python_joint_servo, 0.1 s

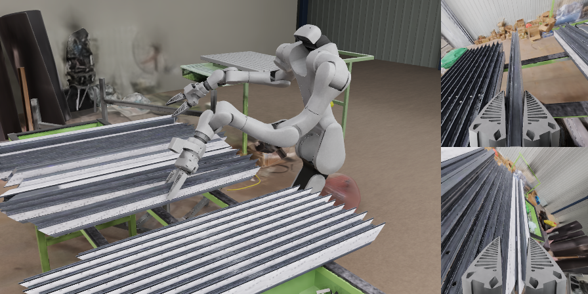R joints -116 -44 49 -116 0 -33 27, 433 -699 288, 75 -35 -56, 17 -72 68, 72. L joints 47 -11 9 -94 -19 73 52, 684 201 216, 64 34 -68, 24 -94 -24, 52. Camera 1019 1682 955, -33 -88 -34, -94 35 0
right.servo_j([-2.032, -0.762, 0.856, -2.016, 0.004, -0.580, 0.475])
right.gripper.move(0.072)
left.servo_j([0.820, -0.185, 0.161, -1.648, -0.337, 1.277, 0.901])
left.gripper.move(0.052)

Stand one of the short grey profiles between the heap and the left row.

right.servo_j([-1.980, -0.815, 0.891, -1.837, 0.055, -0.593, 0.550])
right.gripper.move(0.073)
left.servo_j([0.820, -0.186, 0.161, -1.648, -0.335, 1.277, 0.901])
left.gripper.move(0.012)
